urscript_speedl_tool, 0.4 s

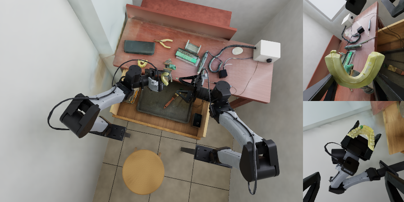R 139 736 260, -92 12 37, 0 95 -30, 98. L 61 793 329, 90 30 30, 3 67 -75, 57. Camera 962, 0 97 25, 100 0 0

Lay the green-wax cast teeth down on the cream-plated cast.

speedl(in_tool([0.003, -0.001, -0.008, 0.00, 0.00, 0.00]), a=5) # right
rq_move(0) # right
speedl(in_tool([-0.063, -0.023, -0.011, 0.01, -0.50, -0.48]), a=5) # left
rq_move(137) # left
